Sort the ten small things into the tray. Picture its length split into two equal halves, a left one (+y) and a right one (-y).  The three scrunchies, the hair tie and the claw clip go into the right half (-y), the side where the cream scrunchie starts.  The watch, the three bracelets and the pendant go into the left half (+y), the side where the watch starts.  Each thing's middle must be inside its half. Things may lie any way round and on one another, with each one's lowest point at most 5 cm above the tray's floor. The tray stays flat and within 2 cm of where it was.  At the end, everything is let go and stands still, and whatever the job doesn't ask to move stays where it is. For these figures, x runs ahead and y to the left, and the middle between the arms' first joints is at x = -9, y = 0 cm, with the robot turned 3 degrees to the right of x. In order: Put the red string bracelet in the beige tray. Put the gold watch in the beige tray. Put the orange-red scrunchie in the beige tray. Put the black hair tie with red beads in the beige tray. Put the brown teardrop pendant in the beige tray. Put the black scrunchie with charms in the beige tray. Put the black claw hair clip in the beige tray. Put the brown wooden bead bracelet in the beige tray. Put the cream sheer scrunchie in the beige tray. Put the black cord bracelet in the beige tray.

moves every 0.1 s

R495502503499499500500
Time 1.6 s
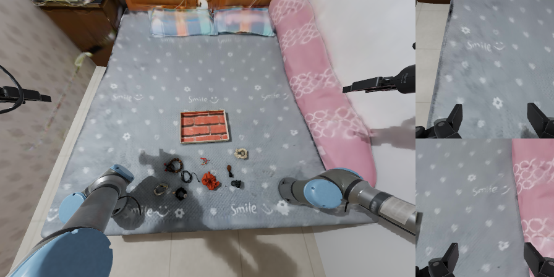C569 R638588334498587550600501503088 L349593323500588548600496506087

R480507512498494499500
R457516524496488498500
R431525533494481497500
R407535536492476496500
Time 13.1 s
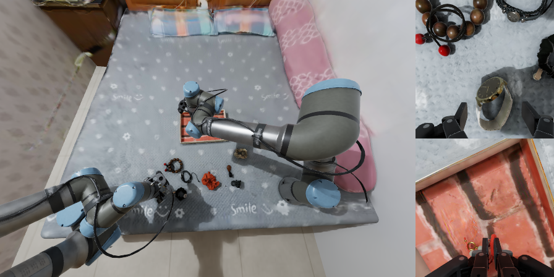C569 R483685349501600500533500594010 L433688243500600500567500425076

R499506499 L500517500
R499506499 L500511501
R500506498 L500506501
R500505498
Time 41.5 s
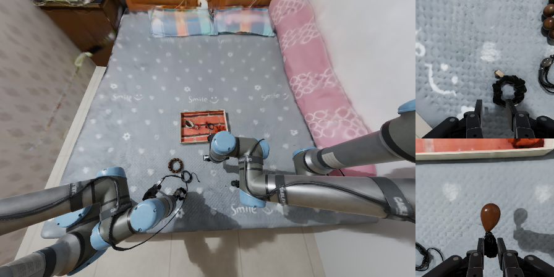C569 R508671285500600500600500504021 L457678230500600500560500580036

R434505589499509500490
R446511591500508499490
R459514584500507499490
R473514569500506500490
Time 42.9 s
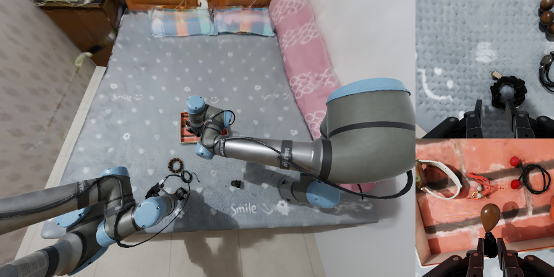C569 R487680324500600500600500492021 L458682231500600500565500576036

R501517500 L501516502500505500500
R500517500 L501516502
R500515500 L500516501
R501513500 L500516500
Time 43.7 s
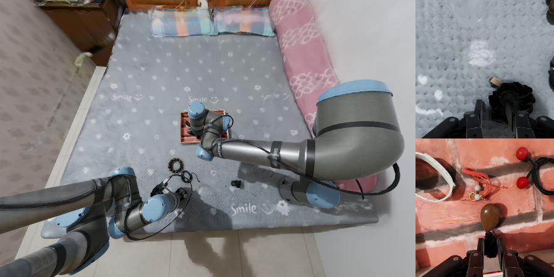C569 R487689324500600500600500492021 L458691232500600500568500574036

R500507500500500500514 L500500500500500500464
R501503499500500500514 L500499500500500500464
R501501499500500500514 L500499500500500500464
R501500500500500500509 L500499500500500500479
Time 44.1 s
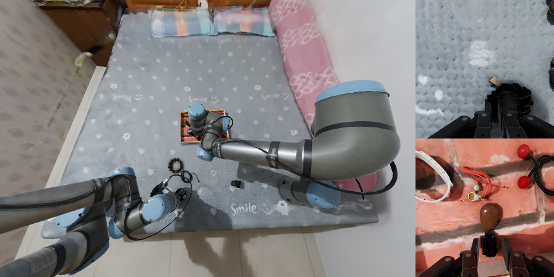C569 R487690324500600500600500492035 L458691232500600500568500574013

R500495500 L501494500500500500487
R500490500 L501488500500500500487
R500486500 L501483500500500500487
R499485500 L501483500
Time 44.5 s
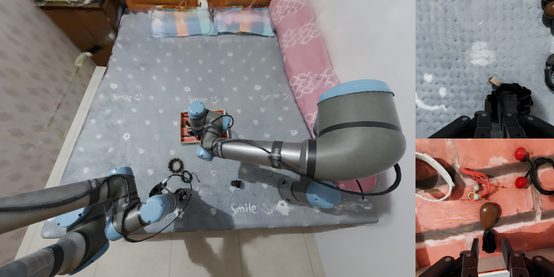C569 R487688324500600500600500492035 L458688232500600500568500574013

R499485500 L501483500
R499485500 L501484500
R499485500500500500525 L501483500
R500485500500500500525 L501483500
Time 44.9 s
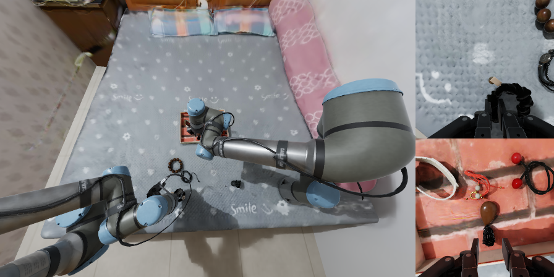C569 R487683324501600500600499492041 L458682232500600500568500574012

R499485500500500500525 L501483500
R500485500500500500512 L500484500
R499490500 L501489500
R500495500 L501495500
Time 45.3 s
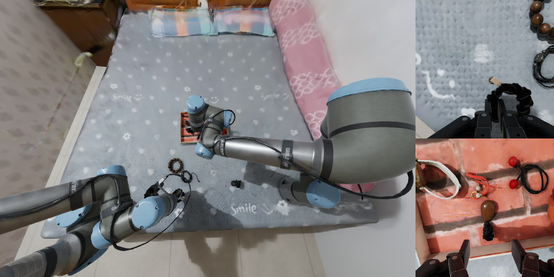C569 R487679324501600500600499492060 L458677232500600500568500574012

hold
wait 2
R501497492
R505492472500501501500
R513486442500503500500
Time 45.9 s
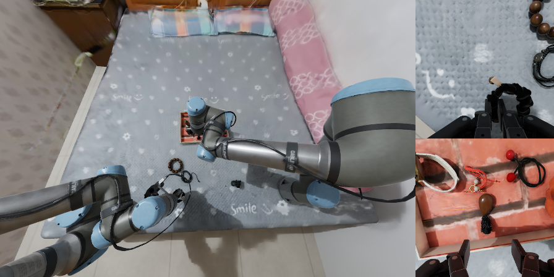C569 R488677318500600500600500491060 L458677232500600500568500574012

R525482416500506500500
R540482399500507500500
R555486394500508500500
R569492397500508500500
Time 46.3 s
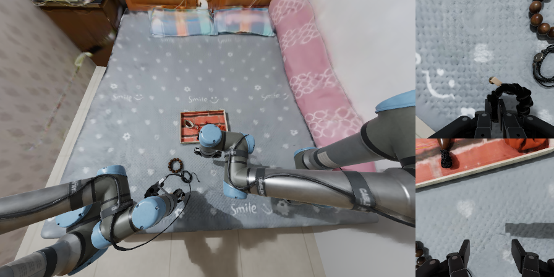C569 R504671283501600500598499482060 L458677232500600500568500574012

R578500408500509500500
R583508422500509501500
R579514439500508501500
R570517457500507500500
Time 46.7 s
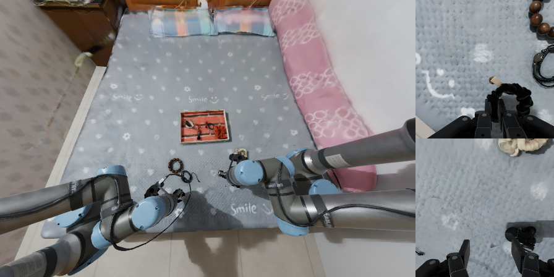C569 R533674256500600500596500472060 L458677232500600500568500574012

R555517472500505500500
R534512485500503500500
R515506493
R503502498
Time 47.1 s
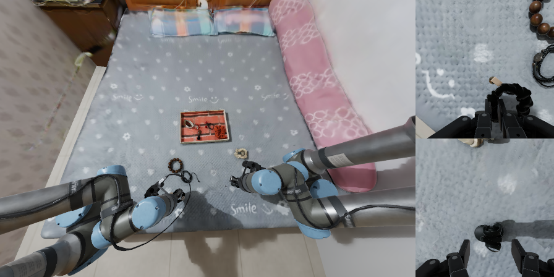C569 R545678250500600500595500468060 L458677232500600500568500574012

hold
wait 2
L505498505500501500490
L518494519500503500490
L535490540500506500490
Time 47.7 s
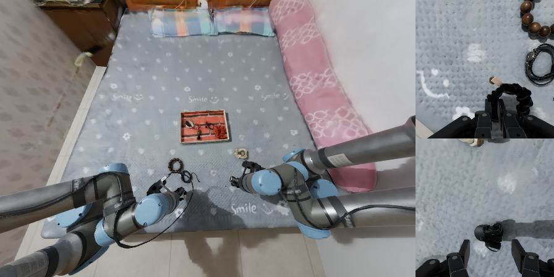C569 R545678250500600500595500468060 L463676236500600500569500572012

L550487562500509500490
L560487583500511500490
L563490601500512500490
L559496614500513501490
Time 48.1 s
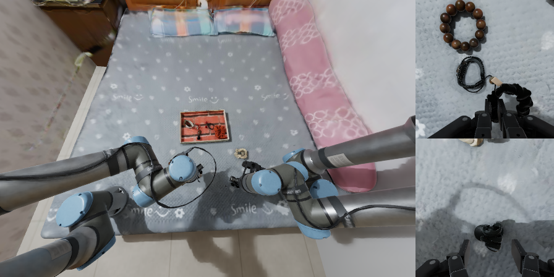C569 R545678250500600500595500468060 L484671267501600500579499562012

L550503620500514501490
L539508621500513501490
L528513615500512500490
L517514601500510500490
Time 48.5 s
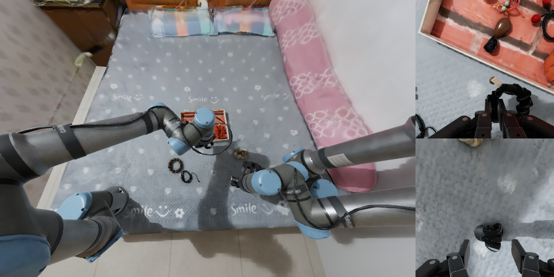C569 R545678250500600500595500468060 L498674310500600500587500548012

L508514579500508500490
L502510549499505501490
L500505522
L499502505
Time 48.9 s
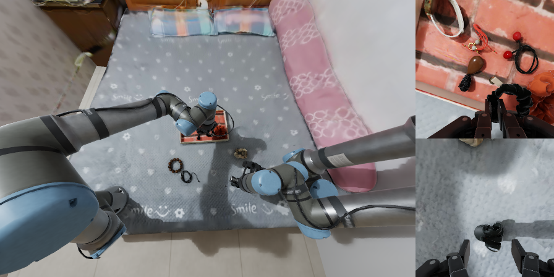C569 R545678250500600500595500468060 L500677327500600500590500543012

hold
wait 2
R501506500 L499506500
R503512499 L499512500500501500490
R503516498 L499517500
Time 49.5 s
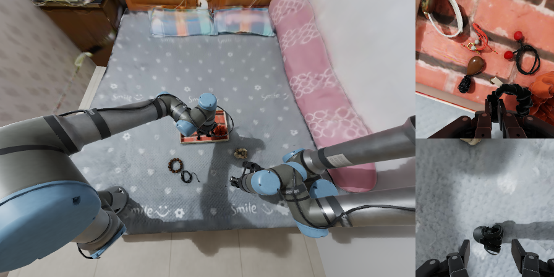C569 R546681250500600500595500468060 L500679327500600500591500543012

R503515498 L499517500
R501515499 L499517500
R501516500 L500517500
R500514500 L500514500
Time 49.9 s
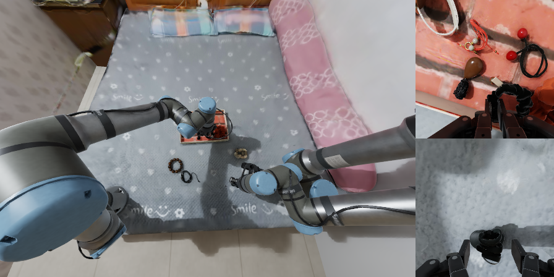C569 R546687250500600500595500468060 L500685327500600500591500542012

R500512500 L500511500
R500506500 L499509499
R500502500 L499509499
R500499500500500500460 L499509500
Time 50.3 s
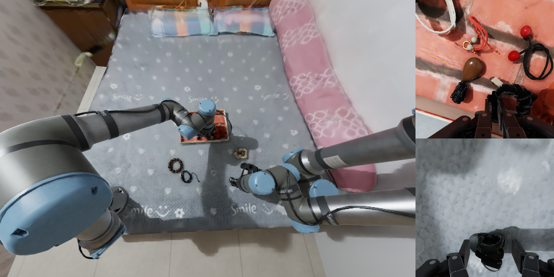C569 R546689250500600500595500468060 L500689327500600500591500542012

R500499500500500500460 L500508500
R500499500500500500460 L500505500500501500514
R500499500500500500460 L500502499500501500514
R499495500500500500463 L499501499500500500514
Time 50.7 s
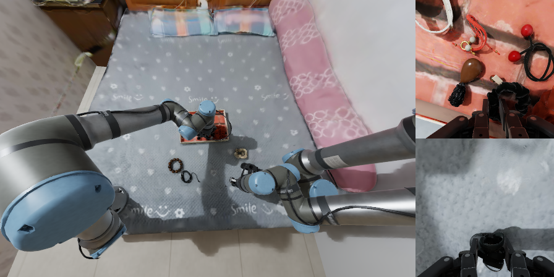C569 R546689250500600500595500468037 L500690327500600500591500542022

R499490500500500500463 L499501499500500500508
R499486500500500500463 L500494500
R500485500 L500488500
R499486500 L500483500
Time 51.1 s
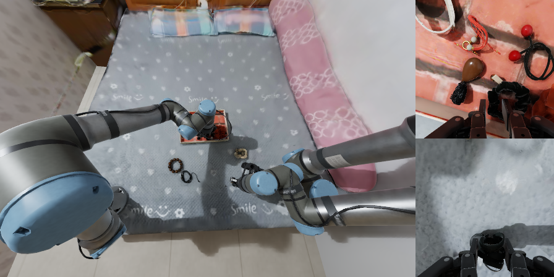C569 R546684250501600500595500468037 L500688327500600500591500542026

R499486500 L500482500
R499486500 L501482501
R499485500 L501482501
R499485500 L501483501500500500520
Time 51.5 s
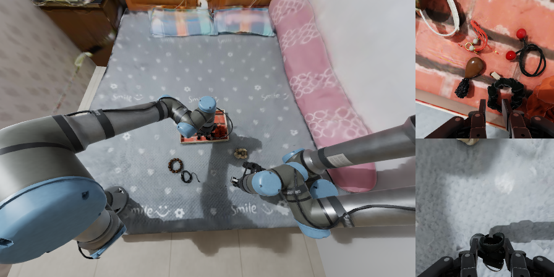C569 R546679250501600500595500468037 L500683327500600500591501542026

R499486500 L500482500500500500520
R500491500 L500488500500500500520
R500496500 L500493500501500500507
hold
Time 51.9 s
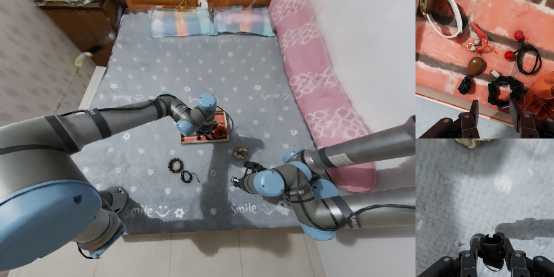C569 R546676250500600500595500468037 L500679327499600500591501542046

hold
hold
hold
L496498495
L484495483500499500500
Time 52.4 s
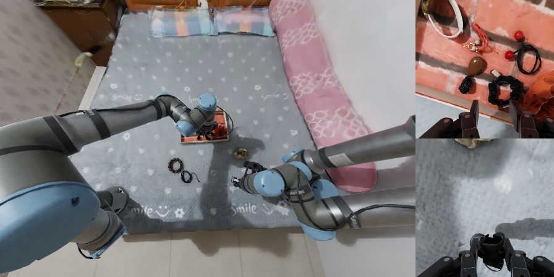C569 R546676250500600500595500468037 L499679326499600500591500542046

L467492466500498500500
L451490449500497499500
L440492438500496499500
L435497430500496500500
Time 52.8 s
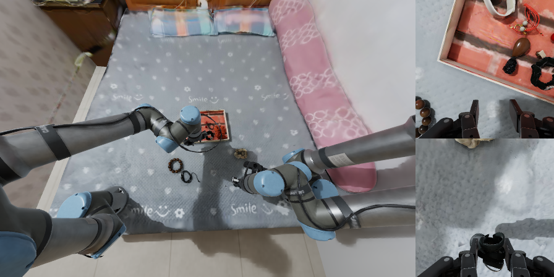C569 R546676250500600500595500468037 L481676307500600500589500545046

L435502429500496500500
L440507434500497500500
L451508447500497500500
L468507466
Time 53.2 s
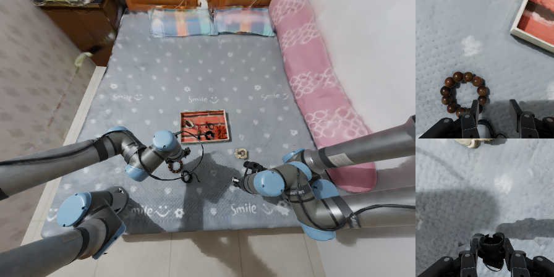C569 R546676250500600500595500468037 L462678286500600500588500548046

L486503485
L497501497
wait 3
R496498501
R487494506
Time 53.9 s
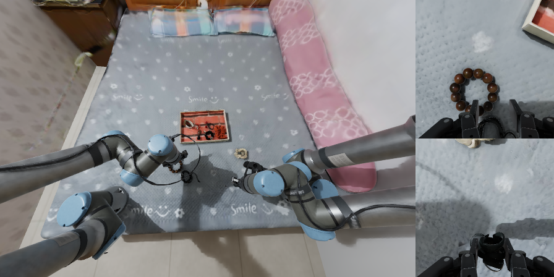C569 R546676250500600500595500468037 L458679282500600500587500549046

R474489515500498500490
R461484525500497500490
R450482537500496500490
R442481550500496500490
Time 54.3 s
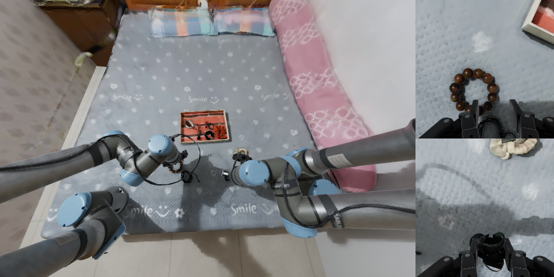C569 R531670260500600500596500472037 L458679282500600500587500549046

R437484565500495500490
R437488580500494500490
R440493596500494500490
R448499609500494499490
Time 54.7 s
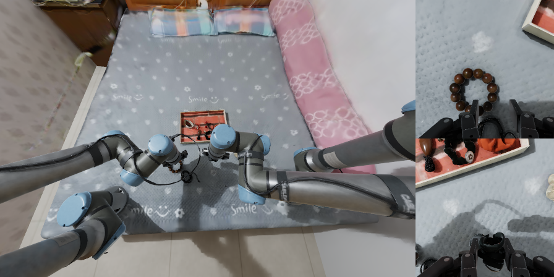C569 R508666290500600500598500479037 L458679282500600500587500549046

R460506618500494499490
R473512622500494500490
R486516622500494500490
R497519616500495500490
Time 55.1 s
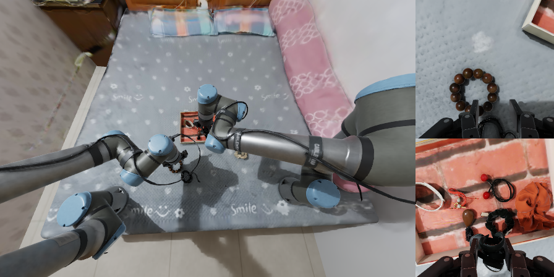C569 R498669334500600500599500487037 L458679282500600500587500549046

R506520604500495500490
R512519588500496500490
R513516566
R510511541
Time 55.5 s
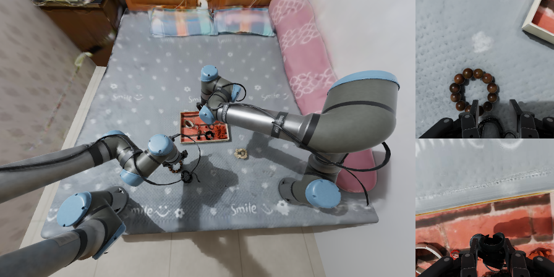C569 R501676364500600500600500491037 L458679282500600500587500549046

R505506518
R502502505
hold
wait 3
R501507500500499500490 L500506500
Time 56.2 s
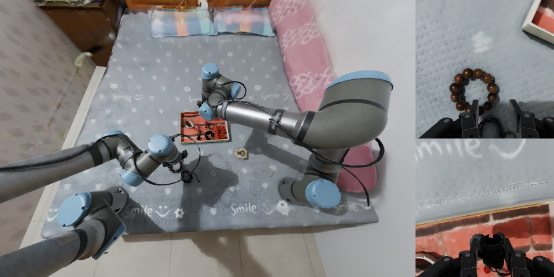C569 R502676367500600500600500491037 L458679282500600500587500549045

R502513500 L500512500
R501517499 L500517499
R501517499 L499517499
R500513499 L499517499
